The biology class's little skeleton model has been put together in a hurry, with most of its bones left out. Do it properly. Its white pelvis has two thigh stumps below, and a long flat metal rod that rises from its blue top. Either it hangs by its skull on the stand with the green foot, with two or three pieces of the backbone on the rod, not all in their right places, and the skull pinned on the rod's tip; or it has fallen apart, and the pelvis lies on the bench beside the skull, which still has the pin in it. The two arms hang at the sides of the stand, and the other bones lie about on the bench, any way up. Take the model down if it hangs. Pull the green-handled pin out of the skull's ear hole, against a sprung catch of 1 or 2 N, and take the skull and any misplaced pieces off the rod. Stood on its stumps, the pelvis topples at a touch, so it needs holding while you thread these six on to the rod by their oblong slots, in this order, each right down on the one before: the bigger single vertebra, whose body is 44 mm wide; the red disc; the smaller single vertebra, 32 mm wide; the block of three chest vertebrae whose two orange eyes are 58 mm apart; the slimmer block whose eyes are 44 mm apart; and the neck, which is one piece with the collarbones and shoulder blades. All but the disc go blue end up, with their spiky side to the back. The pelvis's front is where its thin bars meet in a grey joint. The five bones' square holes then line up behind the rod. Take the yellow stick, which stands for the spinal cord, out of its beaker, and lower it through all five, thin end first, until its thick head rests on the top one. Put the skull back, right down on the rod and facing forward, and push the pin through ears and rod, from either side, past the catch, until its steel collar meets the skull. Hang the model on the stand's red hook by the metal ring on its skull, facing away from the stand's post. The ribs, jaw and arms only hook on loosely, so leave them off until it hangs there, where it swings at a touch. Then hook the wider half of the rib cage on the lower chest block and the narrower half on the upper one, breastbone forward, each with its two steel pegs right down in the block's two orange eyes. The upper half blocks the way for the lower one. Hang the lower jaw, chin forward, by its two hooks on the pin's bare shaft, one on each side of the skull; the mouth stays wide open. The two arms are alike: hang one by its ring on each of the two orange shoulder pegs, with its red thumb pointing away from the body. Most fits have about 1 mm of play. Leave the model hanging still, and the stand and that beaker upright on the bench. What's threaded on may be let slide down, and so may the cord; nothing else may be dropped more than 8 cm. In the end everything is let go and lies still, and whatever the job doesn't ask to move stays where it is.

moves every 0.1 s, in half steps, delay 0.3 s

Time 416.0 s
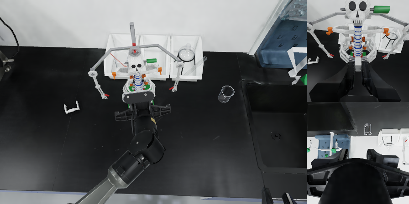C563 R581647259519550585402504520033 L492645330489551585599500513011

L499504502
L499504502
L499504502
L499504502
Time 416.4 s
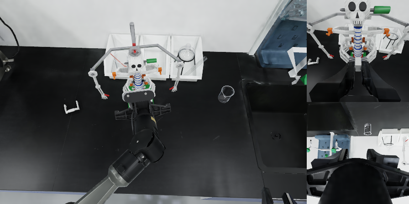C563 R581647259519550585402504520033 L492646331489551585599500513011

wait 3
L502498501503502499490
L504494500
L503494504504506497490
L501490507505506496490
L501494512505506496490
L502492513
L503490511
L503490511
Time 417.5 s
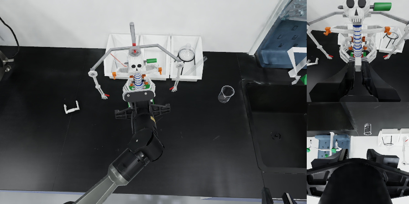C563 R581647259519550585402504520033 L492647332490551585599501511011

L505492512
L504494514
L502496513499502497490
L500496509498500499490
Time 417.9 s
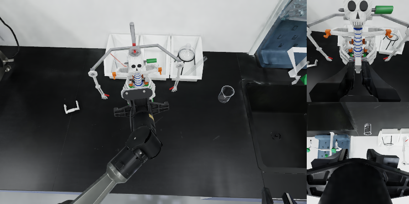C563 R581647259519550585402504520033 L491646334490550586599500511011

L500496509
L501496507
L500496509
L500496509
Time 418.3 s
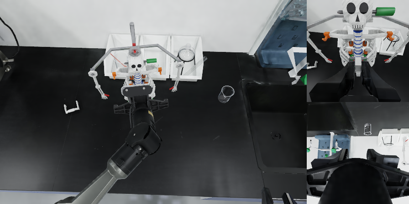C563 R581647259519550585402504520033 L491646336490550586599501511011

L501496507
L503496508
L503494504
L502494501
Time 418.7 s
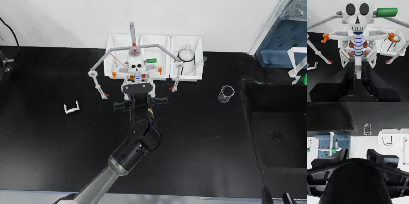C563 R581647259519550585402504520033 L490647338489550586599502511011

L503494499
L504492497
L504492497
L504492497
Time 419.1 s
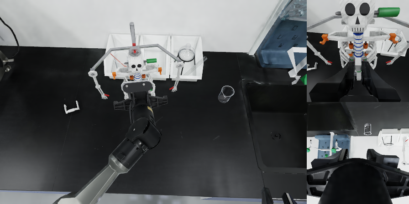C563 R581647259519550585402504520033 L490647339489551586599502511011

L502494496
L501496498
L501496498
L501496498
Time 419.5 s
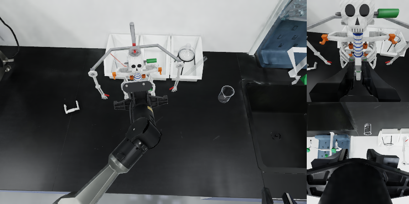C563 R581647259519550585402504520033 L490647339490551586599501511011

L501496498
L500496500
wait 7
L502496501
L504496497504498500490
L505496496504496500490
L506500497504498500490
L506502497
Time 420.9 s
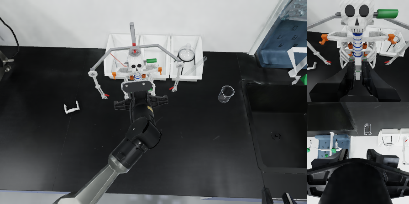C563 R581647259519550585402504520033 L491646339490551586599500511011

L508504497504502500490
L508504497
L505508498502502501490
L501512498498500504490
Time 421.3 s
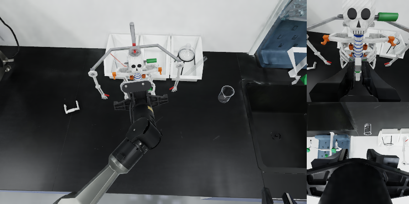C563 R581647259519550585402504520033 L490646339489550586599499513011

L500510500
L502508501
L503508499
L501508498
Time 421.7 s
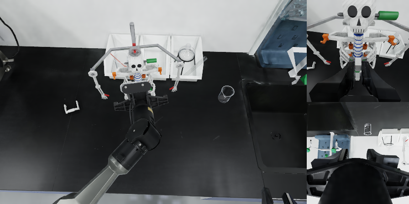C563 R581647259519550585402504520033 L491646339490549586599498513011

L500510500
L502510501
L501508498
L501508498
L503508499
L502508501
L502506501
L500504500
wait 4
L500502500
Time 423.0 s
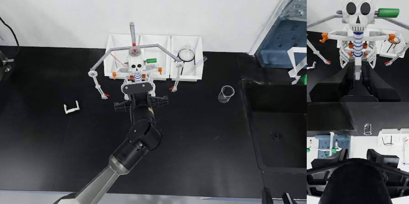C563 R581647259519550585402504520033 L491647339489550586599499513011

L501504503
L501508503497500501490
L502510501
L499514502496498500490
L496512503
L497514501
L497514501496498498490
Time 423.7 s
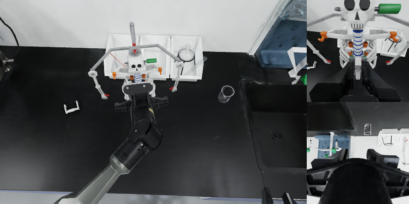C563 R581647259519550585402504520033 L491649339489550586599501513011

L499508502
L499500502
hold
hold
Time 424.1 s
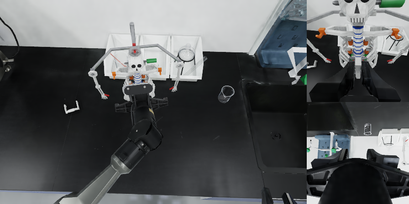C563 R581647259519550585402504520033 L490650339488551585599502513011

hold
hold
L499500502499500497516
L499500502499500497516
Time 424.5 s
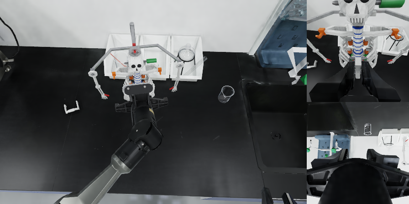C563 R581647259519550585402504520033 L490650339488551585599502513011

L499500502499500497511
hold
hold
hold
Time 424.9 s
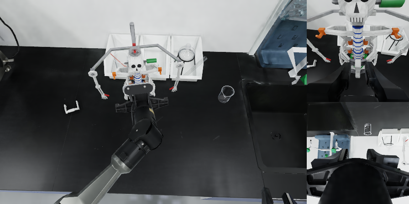C563 R581647259519550585402504520033 L491650339488552585599501513025

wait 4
L506486476
L512472452
L498468436497502501500
L488468428496504500500
L458492451490502502514
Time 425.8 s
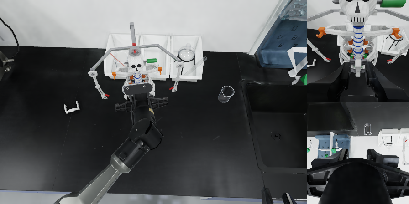C563 R581647259519550585402504520033 L491650338488552584599501513025

L437522474486498504514
L429542490481496506506
L448536500486496504500
L451538499486498504509
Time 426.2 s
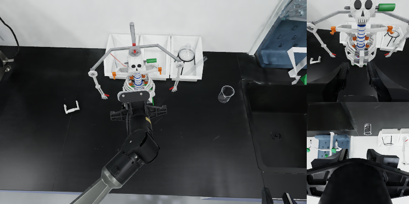C563 R581647259519550585402504520033 L489645329490554584599501511032

L445542498486498504509
L438550497484498505505
L431556498482496504511
L431558498481494501510
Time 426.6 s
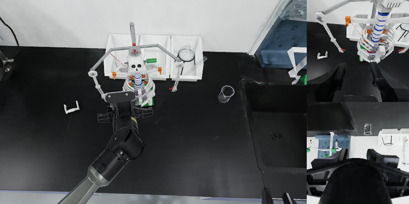C563 R581647259519550585402504520033 L477651328486561578599505514045

L434558497481494501505
L433560499480494499512
L432560500480496499511
L434562501481496497505
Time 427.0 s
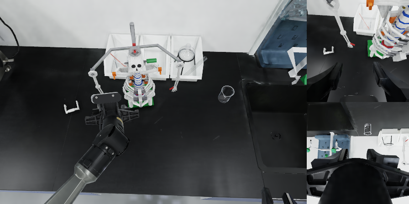C563 R581647259519550585402504520033 L467658328483567572598508516056

L436562505482494495512
L437562508482494495512
L438560510483494493506
L439564518483494493500
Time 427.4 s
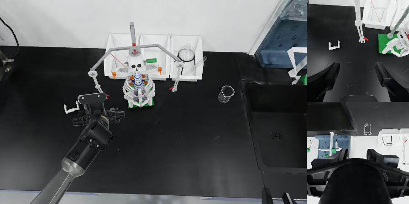C563 R581647259519550585402504520033 L453667329480574564598510519070

L440570523484492492500
L442572524484492492500
L443570527485492490500
L443564531488492489500
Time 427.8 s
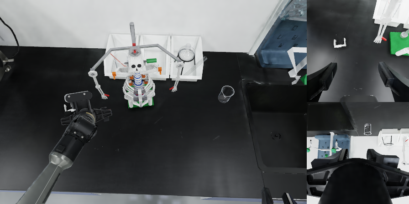C563 R581647259519550585402504520033 L441673332479578559597508523079

L445558532490492488500
L446556535491492486500
L446556535494492486500
L451554533496494486500
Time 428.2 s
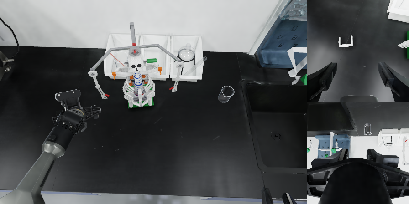C563 R581647259519550585402504520033 L429682336479583552596508527079

L473540522497496489500
L483536520498496490500
L490532519499496488500
L490530519501496489500
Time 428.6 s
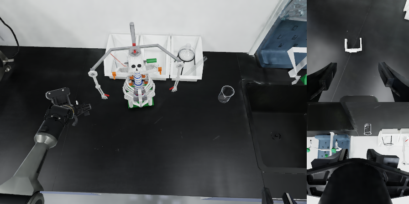C563 R581647259519550585402504520033 L417690341479585548595505531079

L492528516501496489500
L493524514500496491500
L501516512500498491500
L506516510500498491500
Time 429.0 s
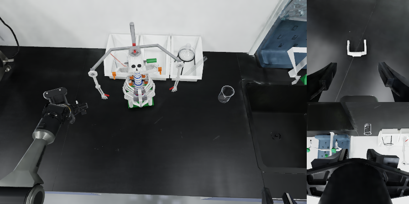C563 R581647259519550585402504520033 L413694344480586547595504532079

L509516509502498492500
L508518511502498492500
L505518512503498490500
L506518510502498492500
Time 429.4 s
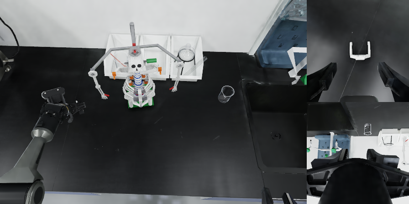C563 R581647259519550585402504520033 L411697345480586546594504533079

L507512508502498492500
L509506505502498492500
L512502504502498492500
L513502505502498492500
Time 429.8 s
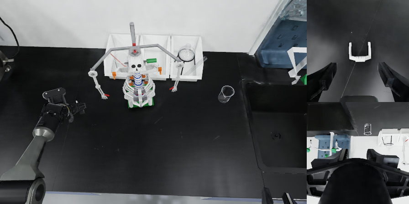C563 R581647259519550585402504520033 L410699346480586546594504533079

L513502505503498490500
L512504502502498492500
L511504501501498494500
L507504499
